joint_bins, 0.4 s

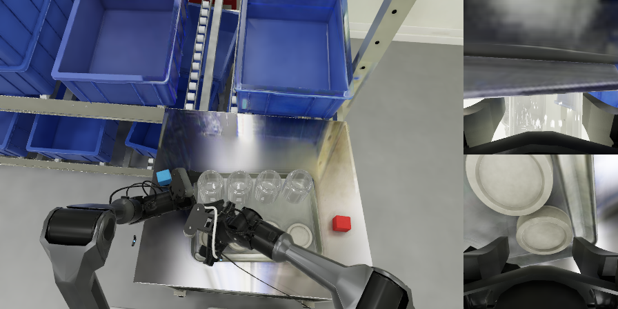R joints 58 121 -91 9 43 -21, 247 121 36, 11 39 -92, -96 28 0, 82. L joints 2 120 -44 70 -65 -19, 374 129 43, 44 -84 -31, 88 47 -1, 85. Camera 73 58 819, 48 3 -88, 7 -100 1

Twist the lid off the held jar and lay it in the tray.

110 102 144 140 143 115 245 142 101 143 144 130 110 255
